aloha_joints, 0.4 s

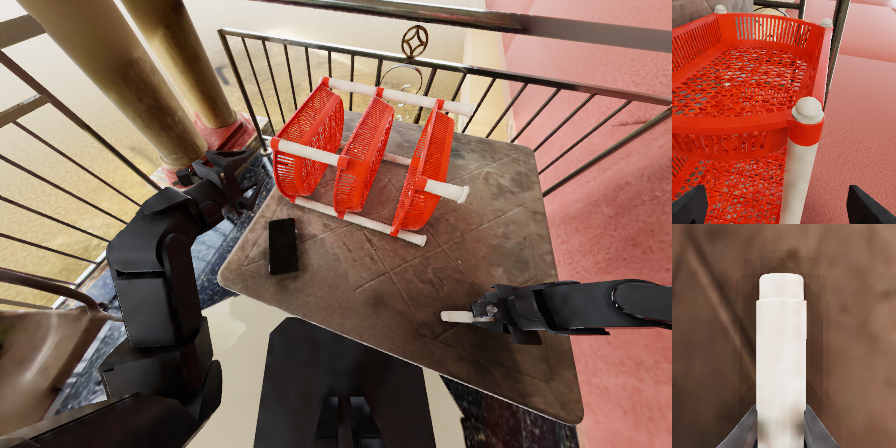R joints -52 78 112 -121 -26 19 26, 262 -284 18, 1 33 -94, 100 -3 0, 20. L joints 3 -12 11 128 103 54 -33, 522 195 209, 84 -51 -19, 22 -1 98, 68. Torso joints 113. Base. Camera 216 24 511, 50 1 -87, 0 -100 -1
[0.047, -0.205, 0.189, 2.226, 1.801, 0.941, -0.585, 0.68, -0.911, 1.363, 1.949, -2.113, -0.449, 0.323, 0.457, 0.20, 0.113, 0.000, 0.000, 0.000]

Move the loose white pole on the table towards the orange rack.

[0.047, -0.205, 0.189, 2.226, 1.801, 0.933, -0.585, 0.68, -0.907, 1.363, 1.949, -2.112, -0.449, 0.323, 0.458, 0.00, 0.113, 0.000, 0.000, 0.000]
